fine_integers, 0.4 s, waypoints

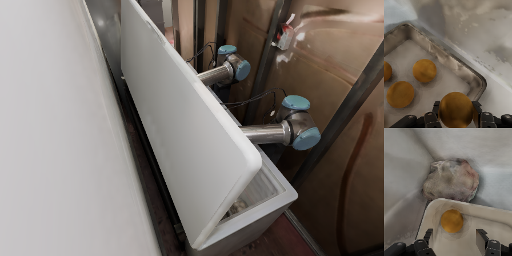R 357 -268 108, -30 -37 -88, -19 93 -32, 64. L 350 137 91, -42 -20 -89, -59 80 10, 47. Camera 769 695 1471, -31 -59 -75, -89 46 0
35749,-26759,10797,1904,-27543,5070,6393,34985,13677,9112,8660,-25192,746,4745

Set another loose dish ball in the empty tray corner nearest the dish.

35748,-26759,10797,1892,-27548,5077,6340,34483,12413,9207,9226,-24686,787,743
